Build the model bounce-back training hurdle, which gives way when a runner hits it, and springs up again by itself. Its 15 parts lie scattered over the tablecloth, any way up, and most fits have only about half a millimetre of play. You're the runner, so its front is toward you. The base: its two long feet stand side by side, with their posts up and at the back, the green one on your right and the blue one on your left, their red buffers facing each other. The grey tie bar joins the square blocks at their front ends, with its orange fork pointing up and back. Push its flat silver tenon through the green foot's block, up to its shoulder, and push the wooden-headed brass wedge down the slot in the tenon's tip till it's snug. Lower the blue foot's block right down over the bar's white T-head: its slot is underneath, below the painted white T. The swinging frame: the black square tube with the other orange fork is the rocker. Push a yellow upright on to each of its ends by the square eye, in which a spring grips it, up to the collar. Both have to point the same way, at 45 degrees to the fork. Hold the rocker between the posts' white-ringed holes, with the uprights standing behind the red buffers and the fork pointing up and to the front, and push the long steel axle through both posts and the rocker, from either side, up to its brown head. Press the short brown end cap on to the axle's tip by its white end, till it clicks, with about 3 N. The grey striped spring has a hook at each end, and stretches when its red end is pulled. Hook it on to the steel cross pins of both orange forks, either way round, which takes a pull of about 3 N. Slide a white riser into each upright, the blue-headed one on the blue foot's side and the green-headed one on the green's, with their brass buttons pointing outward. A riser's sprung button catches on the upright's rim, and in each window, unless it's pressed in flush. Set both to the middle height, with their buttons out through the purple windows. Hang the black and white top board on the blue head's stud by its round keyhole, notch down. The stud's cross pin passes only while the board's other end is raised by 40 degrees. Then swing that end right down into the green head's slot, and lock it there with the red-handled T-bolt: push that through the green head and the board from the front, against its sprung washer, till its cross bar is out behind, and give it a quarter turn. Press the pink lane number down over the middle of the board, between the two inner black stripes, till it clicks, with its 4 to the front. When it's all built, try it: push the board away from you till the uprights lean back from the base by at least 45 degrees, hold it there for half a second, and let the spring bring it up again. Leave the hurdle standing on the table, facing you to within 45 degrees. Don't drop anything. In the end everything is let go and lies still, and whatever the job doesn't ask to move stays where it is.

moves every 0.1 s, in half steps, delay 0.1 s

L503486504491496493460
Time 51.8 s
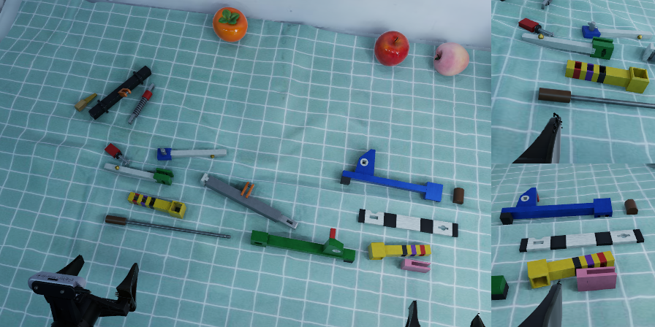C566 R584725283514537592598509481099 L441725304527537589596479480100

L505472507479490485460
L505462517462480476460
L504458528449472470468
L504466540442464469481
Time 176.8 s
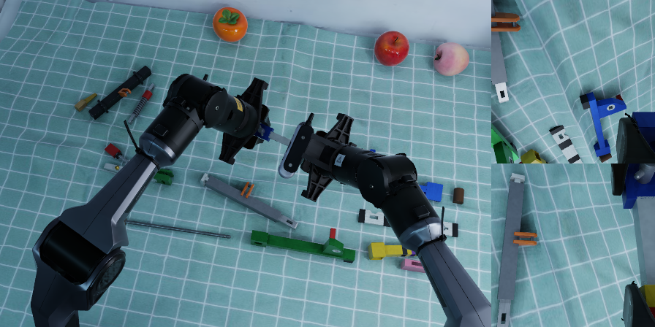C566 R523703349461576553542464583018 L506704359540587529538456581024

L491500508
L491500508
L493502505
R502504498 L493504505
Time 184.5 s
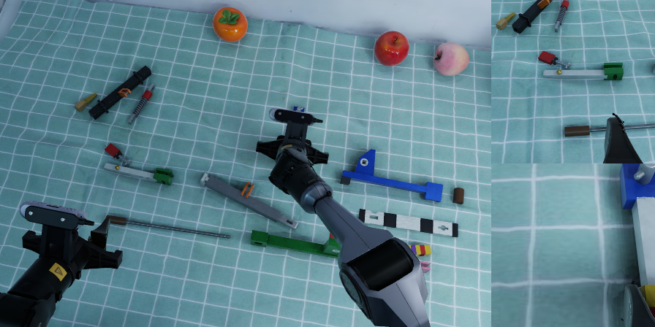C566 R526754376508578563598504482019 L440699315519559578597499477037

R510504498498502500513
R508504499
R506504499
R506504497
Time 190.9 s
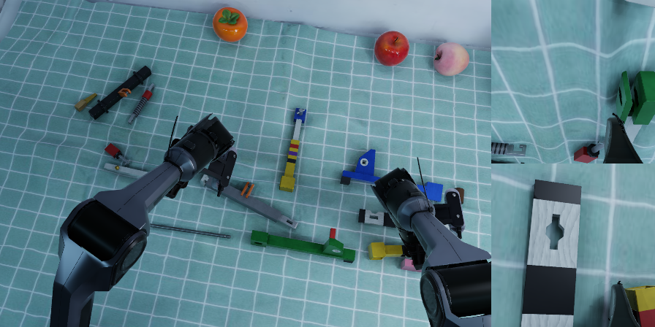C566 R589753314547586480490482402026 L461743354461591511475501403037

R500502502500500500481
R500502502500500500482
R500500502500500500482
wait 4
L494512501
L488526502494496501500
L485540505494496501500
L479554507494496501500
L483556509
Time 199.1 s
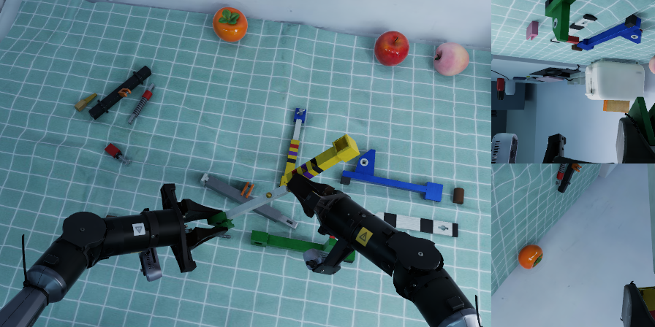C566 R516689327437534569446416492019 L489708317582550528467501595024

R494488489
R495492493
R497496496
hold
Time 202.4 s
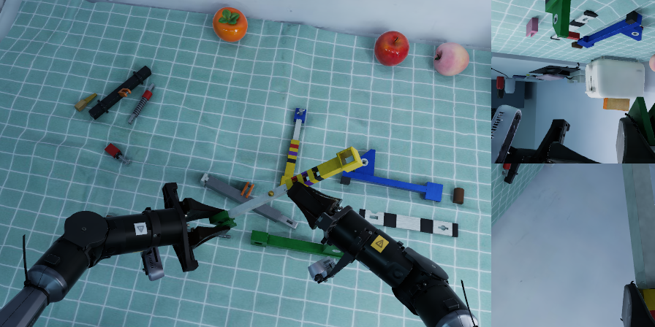C566 R516688324427509568461413471019 L490708317582549528467501594024

hold
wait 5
L504496501
L511492502
L513492504502500500490
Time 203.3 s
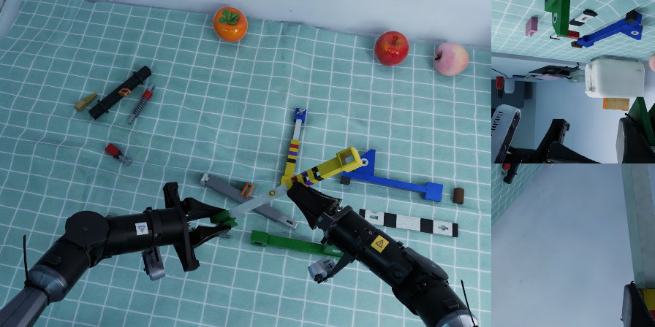C566 R516688324427509568461413470019 L491707318582549528467501594024

L513490504
L513492506
L513494506500498502490
L513492506
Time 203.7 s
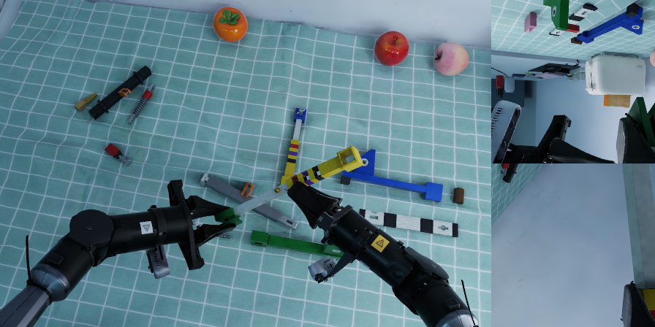C566 R516688324427509568462413470019 L493706318582549529467499594023

R498502498 L515492506
L513492506
L509494505
R497502496 L507496503
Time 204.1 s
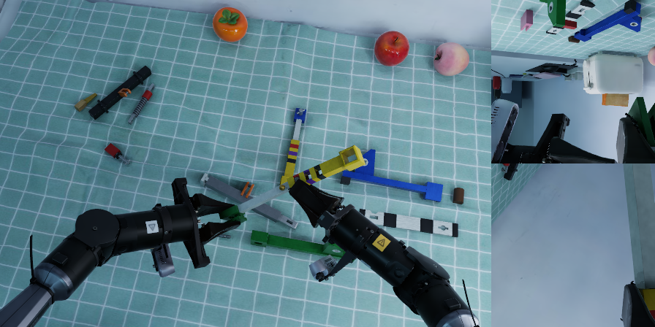C566 R517688324428509569461412471019 L494705319582549530466498594023

R495502497 L504496501
R497502496 L504496501
R497502496 L500500500500500500490
R495500495
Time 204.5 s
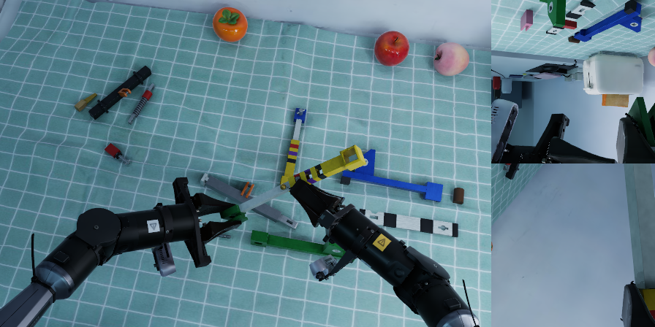C566 R517688325428509569461412471019 L495705319582549530466499594023

R495500497
R495500497
R495500497
R497500496 L500500498500502502490
R497500496 L504498499
R497500496 L508494501
R497500496 L508494501
R497500496 L508496501
R495500497 L506496501
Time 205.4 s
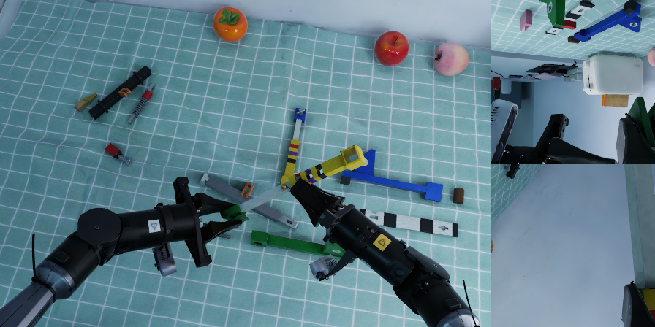C566 R517688325429509569461412472019 L495705319582549530466498594023

R495500497 L506494499
R495500495 L506494499
R495500495 L506496499
R495500497 L506496499
R495500495 L506494499
R495500495 L501498496502500498490
R495500495 L497502494
R495500495 L494506491502496498490
R495500495 L490508487502494498490
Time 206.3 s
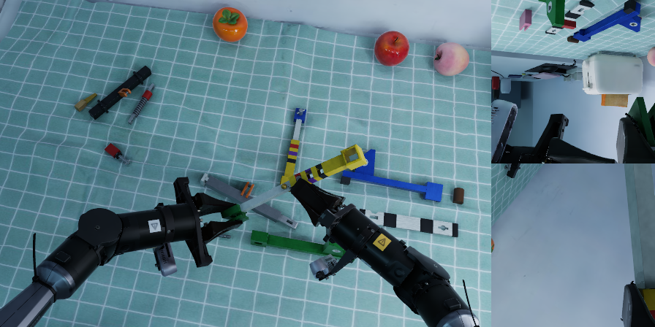C566 R517688325429509569461412472019 L495705319582549531466498594023

R497500496 L490508487
L492506491
L495504495
R505498503 L495504497
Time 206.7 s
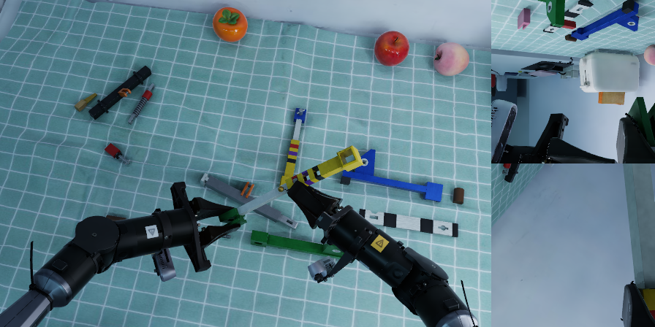C566 R516688324428509568461413471018 L494705318582548533464498593023

R505500503 L495506497
R505500503 L495506497
R505500503 L496504499
R505500503 L496504499
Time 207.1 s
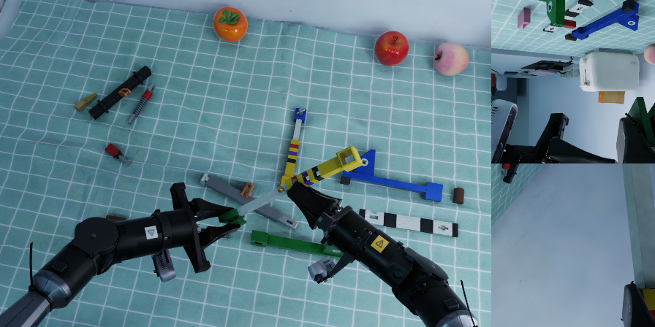C566 R516688324427509568462413470018 L494705318582547533464498593023

R503500504 L498504500
L498504500
L498504500
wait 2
R502500502498502500516
R502500502498502500516
R502500502500502500512
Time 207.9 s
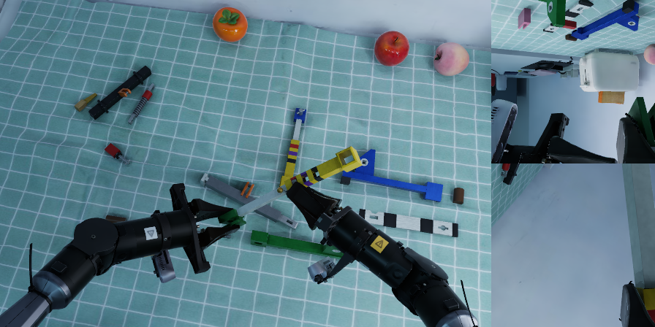C566 R516688324427509568462413470026 L494706317582547533464498593023

hold
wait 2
R497500505493506495500
R491500508486508490500
R489498508484510490500
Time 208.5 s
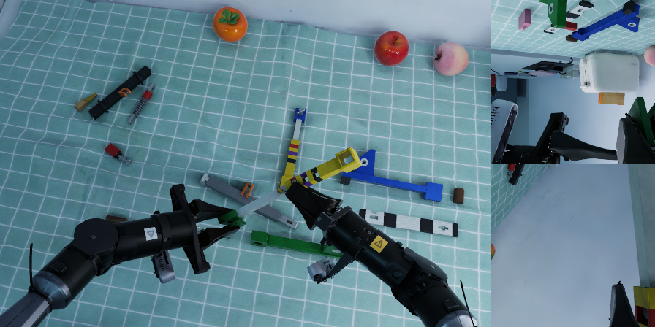C566 R516690324428513569459413474033 L494706317582548533464498593023

R487492510484510488500
R487492510482512487500
R489490510484510488500
R495490507493506493500
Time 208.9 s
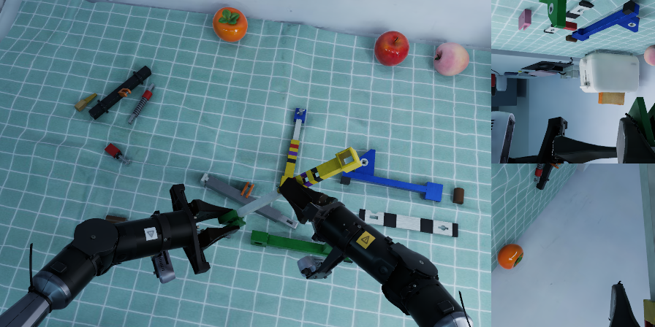C566 R514691326434525571452413486033 L494706317582548533464498593023

R498488502
R498488500
R498486500
R498486500
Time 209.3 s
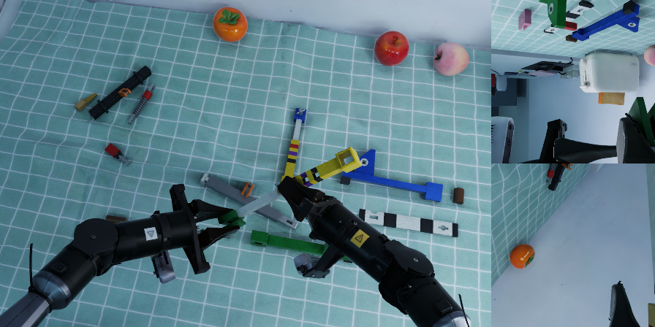C566 R513691326436529571449414490033 L494706317582548533464498593023

R498488500
R498492500
R500496500
hold
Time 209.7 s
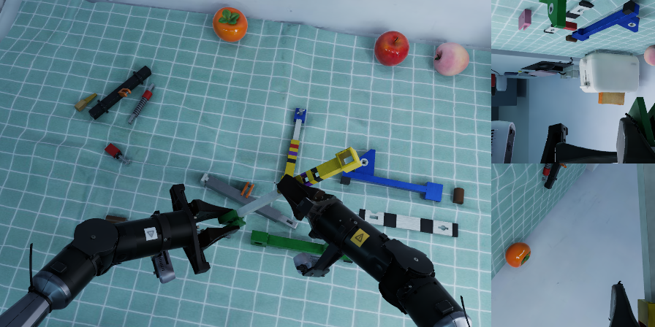C566 R513689327436528571450414488033 L494706317582548533464498593023

hold
hold
R496504499498500502500
R491506495499500504500
R487510494499500506500
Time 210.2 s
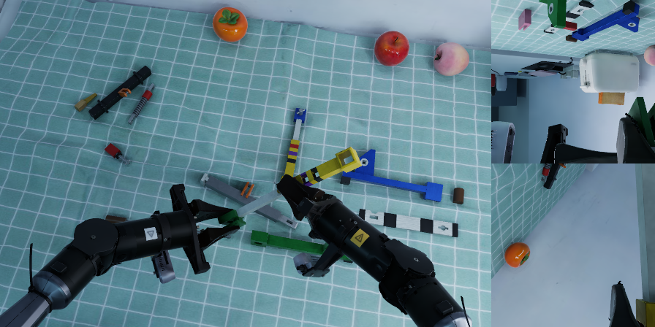C566 R513689326436528571450414488033 L494706317582548533464498593023

R491512495
R495514497
R496514499
R496514499498498500467
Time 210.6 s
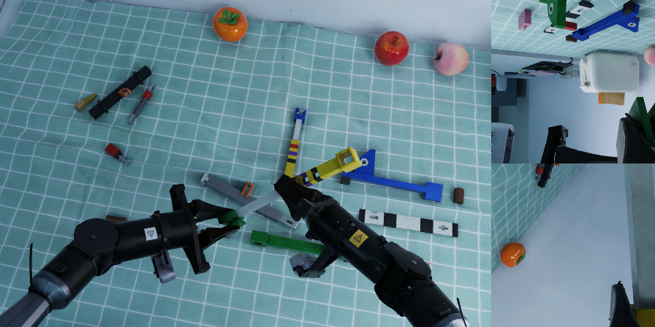C566 R512688326436525572452413488033 L494706317582548533464498593023

R496514499498498500467
R493508495500496502482
R493506495500496502483
R493504495500496502483
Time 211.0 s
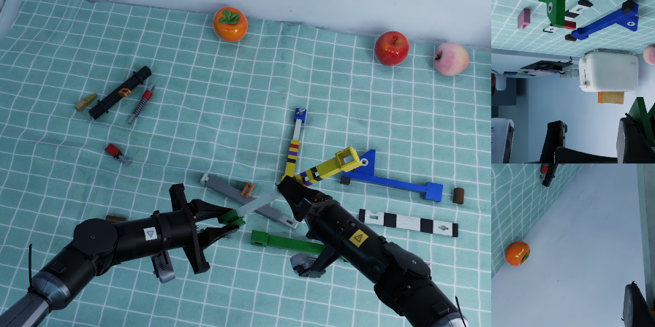C566 R512690327437526573452413489018 L494706317582547533464498593023

R493504495498496502483
R493504495
R493504495
R495502495
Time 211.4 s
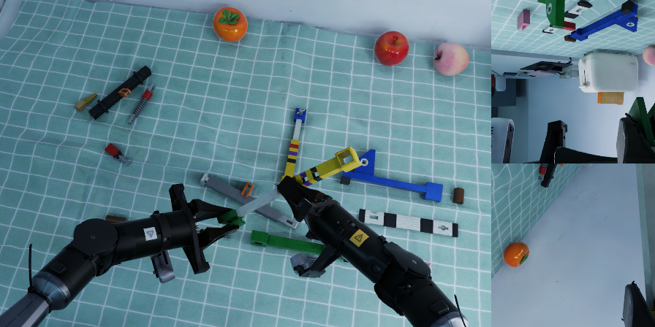C566 R512690327436526572452413489018 L494706317582548533464498593023

R495502495
R495500497
R495500497
R495500497
R495500497
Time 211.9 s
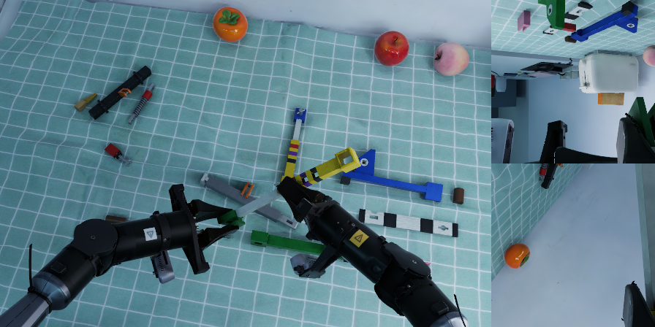C566 R512690326436526572452413489018 L494706317581548533464498593023

R495500497 L498494500498500502490
R496500499 L496490499
R496498499 L496490501
R496494499 L498490500
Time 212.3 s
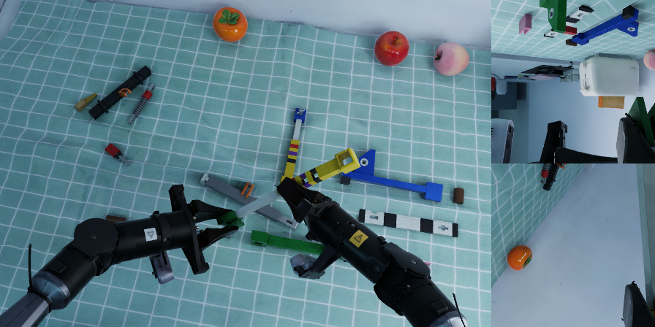C566 R512691326436527572453412490018 L493706317581549532464498593023

R498494498 L500488500
R498494498 L500490500
R498494498 L500490500
R498494498 L500490500
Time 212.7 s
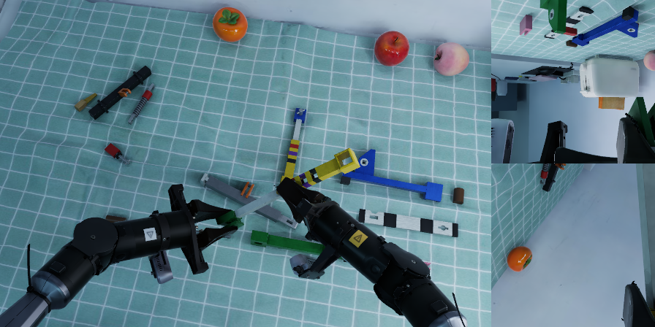C566 R512691326436526572453412490018 L493706317581550532464498593023

R500496500 L500490500
L502492500
L502492500
L502494500
L502494502
R500498500502500498515 L502494500
R500498500502500498515 L502494500
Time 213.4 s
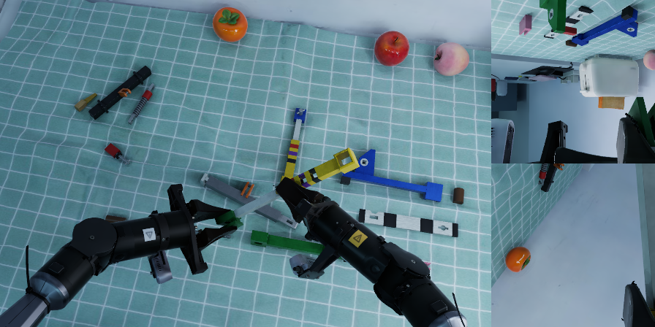C566 R512691326435526572454412490018 L493706317581550532464498593023

R500498500502500498512 L502494502
R516504510499506496500
R523506515499510496500 L499506496
R523504515500510498500 L497506496
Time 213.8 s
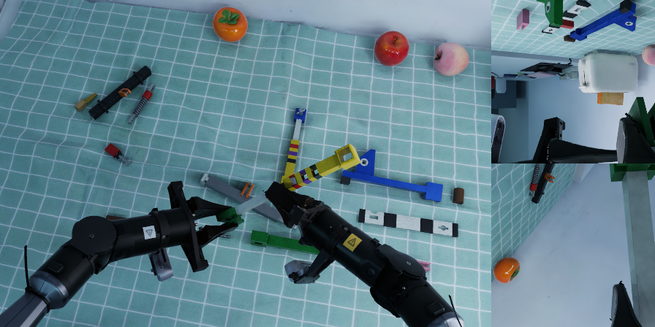C566 R508690324431525568454412486031 L493704318581548533464497593023

R518504513500508498500 L497506496
R514504510498506498500 L499506496
R509502505 L499506496
R504502501 L499504496
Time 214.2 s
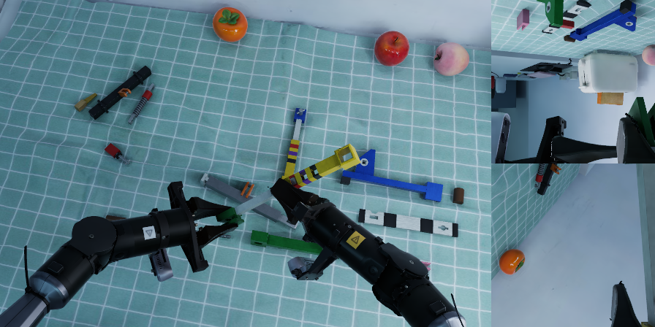C566 R511690325434526571452413487031 L493704318581548533464497593023

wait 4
R500496500500500502500
R501492504503500504500
R501494504
R498494502
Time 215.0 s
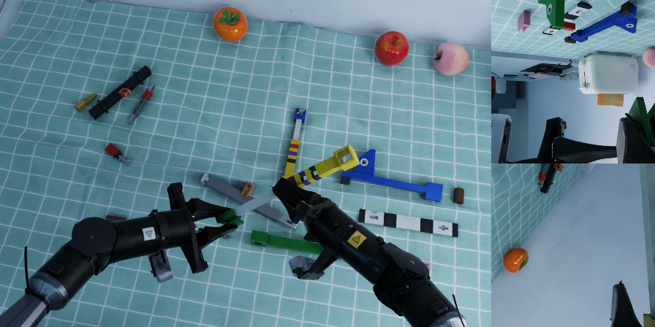C566 R511691326435526571452413488031 L493705317581549533464498593023

R496494499
R496494499
R496496499
R496496499
R496496499500498502468
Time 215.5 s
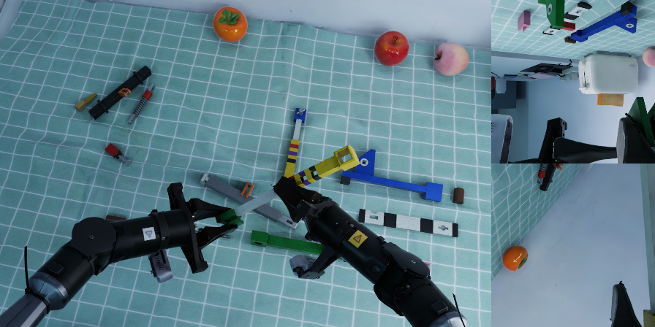C566 R511690326435525571453413488031 L493705317581549533464498593023

R498498500500498502468
R500500500498500502483
R500500500498500500483
R500500500498500500483
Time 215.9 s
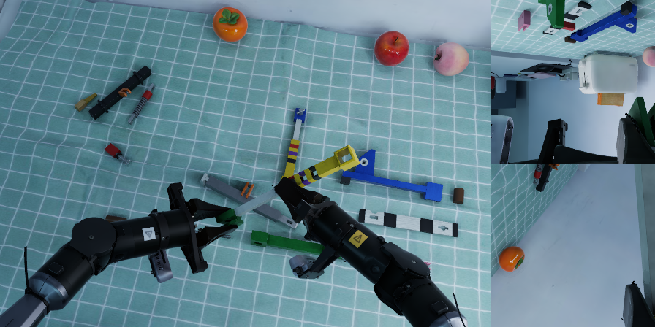C566 R511690326434525571453412487017 L493705317581549533464498593023

hold
hold
hold
hold
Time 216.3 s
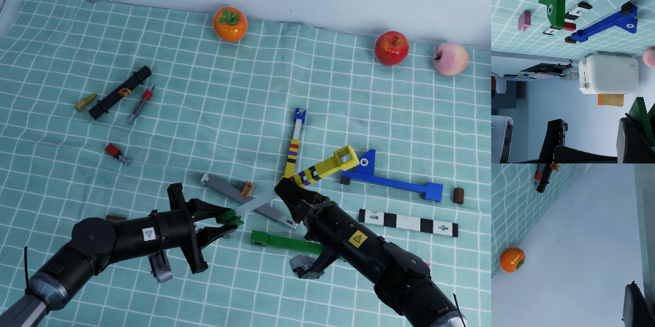C566 R511690326434525571453412488017 L493705317581549533464498593023

R496504499500498502490
R491506495
R487508494
R483512493
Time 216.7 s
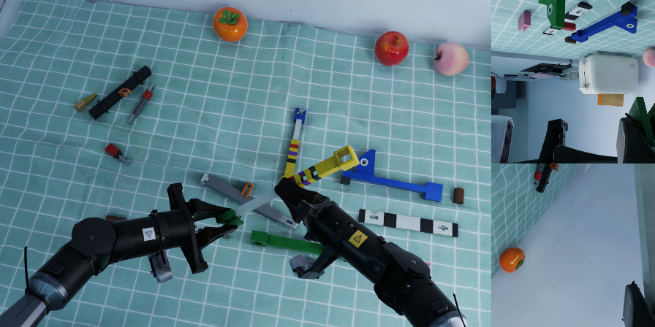C566 R511690326434525571454412487017 L493705317581549533464498593023

R483514493
R478516491
R476518488
R473520486
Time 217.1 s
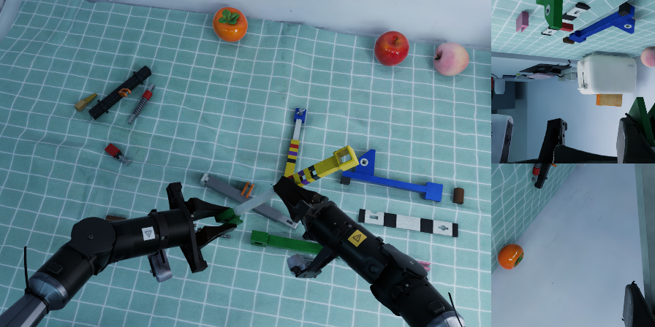C566 R511690326435523573454412487017 L493705318581549533463497593023

R469522485498494498490
R467524483498492498490 L504498497
R462526480498492498490 L504498497
R460526478498492498490 L506498497
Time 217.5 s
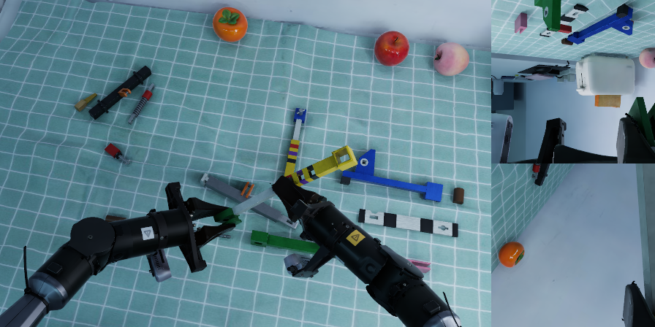C566 R510690327436523574454412488017 L492705318580549534463497593023

R500500500500500500490 L508496497
R500500500 L508494497
R496502499 L508492497
R493502495 L508494497
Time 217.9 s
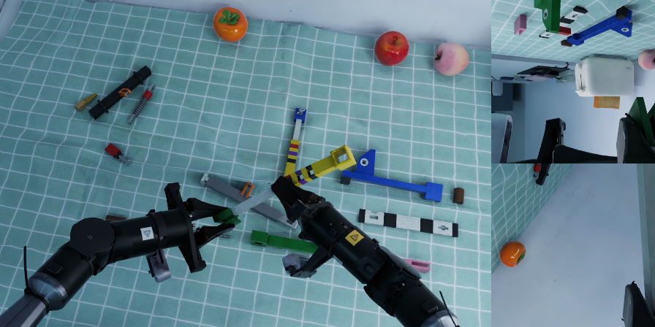C566 R510691327437523574454412488017 L492706318580550534462498593023

R493502497 L508494497
R491506493 L508494497
R490508489 L506494497
R490508489 L505496495
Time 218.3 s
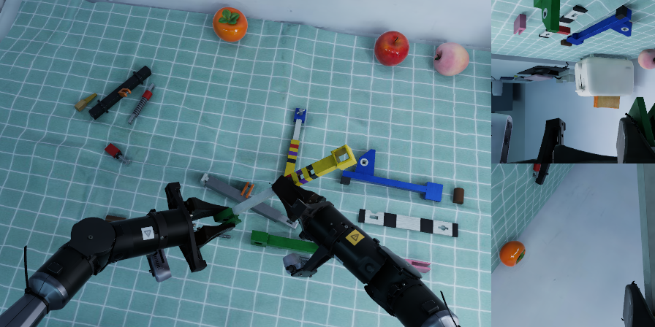C566 R510691327437522574454412488017 L492706318580549534462497593023

R490510489 L505496495
R490512489 L505496495
R490510489 L505496495
R490510489 L505496495
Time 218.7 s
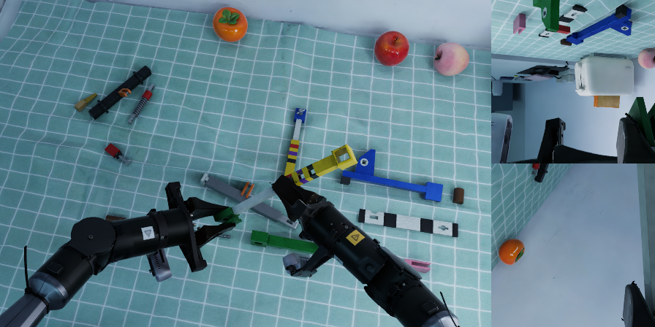C566 R510690327437522575454412488017 L492705318580549534462497593023

R490510489 L503498495
R490510489 L503498495
R490510489 L503498495
R490512487499496496490 L505496495
R490514487499494494490 L503498495
R492516485499494492490 L503498495
R492518485499494492490 L503498495
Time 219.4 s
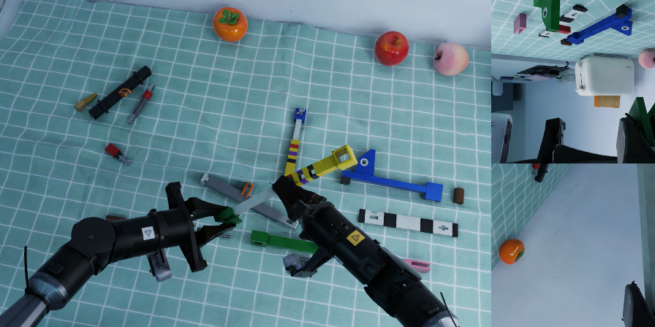C566 R511690327437522575454412488017 L492705318580549534462497593023

R492518487499494492490 L503498495
R492518487499494492490 L502498498
R492518487499494492490 L502498498
R492518487499494492490 L502498498
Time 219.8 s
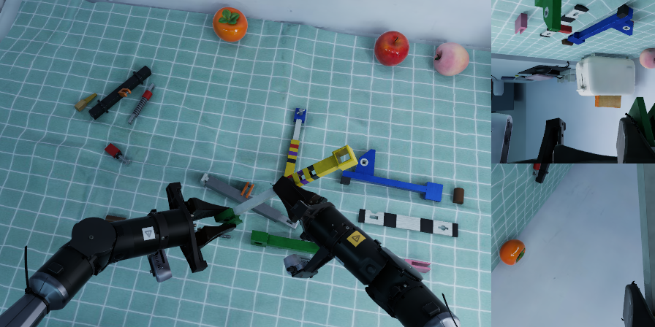C566 R511690327437522574454412488017 L492705318580549534463497593023

R490518489499496494490
R490518489501496494490
R490518489501496492490
R490516489499494492490
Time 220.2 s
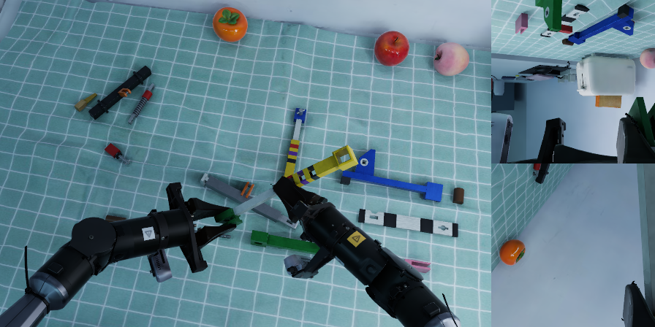C566 R511690327437522575454412488017 L492705318580549533463497593023

R490516489499494494490
R492516489499496494490
R490516491501496494490 L502496500
R492514491501496494490
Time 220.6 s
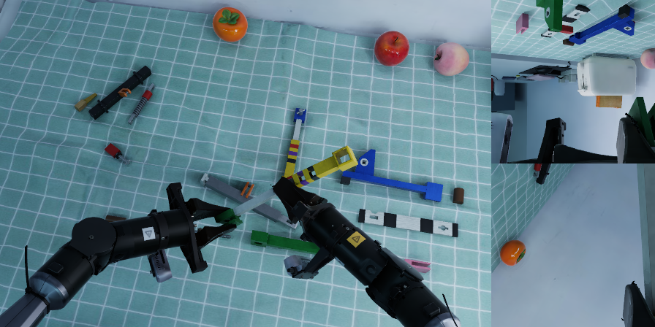C566 R511691326437523574454412488017 L493706318580549533463498593023

R492514491499496494490
R492514491499496496490
R492514491499494494490
R494514489497494492490
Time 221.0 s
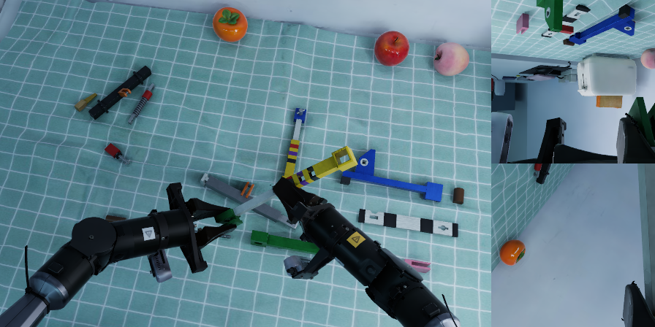C566 R511691326437523574454412487017 L493706318580549533463498593023

R494514487497492492490
R496512487497492492490
R492510489497494496490 L498496502
R488510490 L499496504
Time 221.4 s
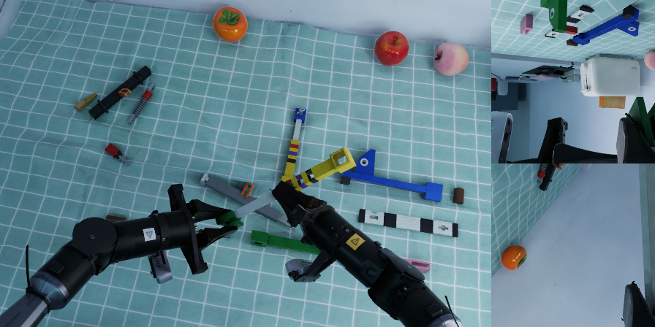C566 R510692325436525572452413487017 L493706317581550532464498593023

R487510492 L497494507
R484512490 L497494507
R484512490 L497494507
R487510492 L497494507
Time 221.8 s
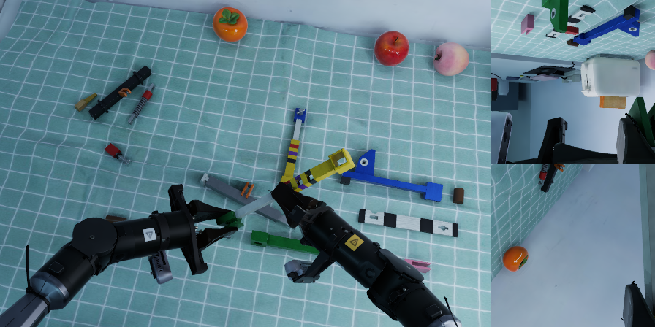C566 R510692325436526572451413487017 L493706317581550532465498593023

R487510492 L497494507
R489508494 L497494507
R489508494 L497494507
R489508494 L497494507
R489508494 L497494507
R489508494 L497494507
R489510492 L497494507
R489512492 L497496507
R488514490498494498490 L497494507
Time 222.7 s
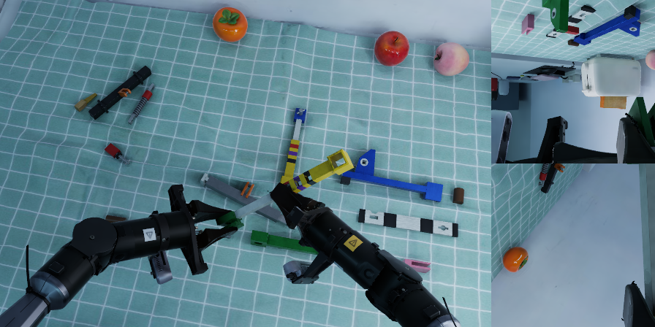C566 R510692325436526572451413487017 L493706317581549531465499594023

R488518488498494498490 L497494507
R486518488498494498490 L497494507
R484518488498494498490 L497496507
R482520487498494498490 L497496507
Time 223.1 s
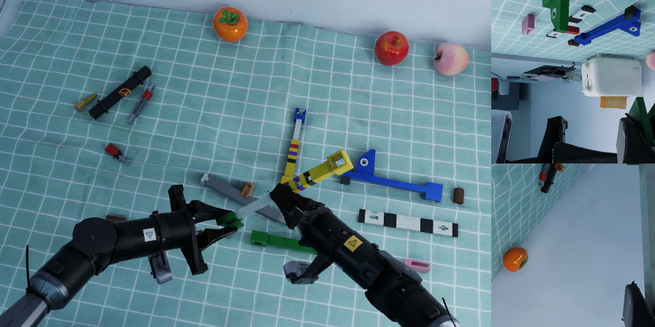C566 R510692324436525572451413487017 L493706317581549531465499594023

R480520487498494498490 L497494507
R477522485498494498490 L497494507
R477522485498494498490 L497496507
R480522487498494498490 L497496507
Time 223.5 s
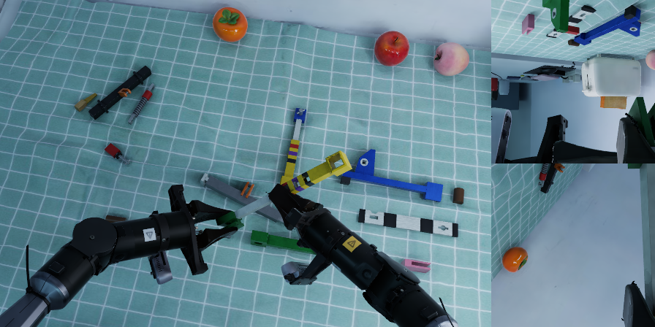C566 R509693324436525573451414487017 L493706317581549531465499594023

R482520487498494498490 L497494507
R484518488498494498490 L497496507
R486518488498494498490 L497496507
R486518488498494498490 L497494507
